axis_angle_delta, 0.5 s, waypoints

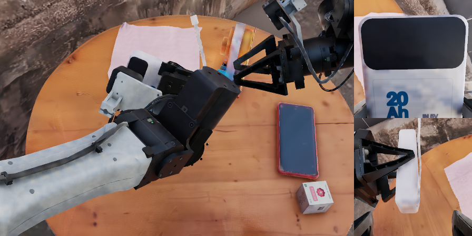R 454 -162 202, 1 94 -33, 84 -19 -51, 74. L 450 -38 167, 90 7 -43, 43 -33 84, 69. Camera 8 0 707, 57 -8 -82, -5 -100 7

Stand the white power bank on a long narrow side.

right position: 0.0 0.0 0.0; gripper: 7.3
left position: 0.0 0.0 -0.6; rotation: 0.70 0.72 -0.01 0.9; gripper: 2.7
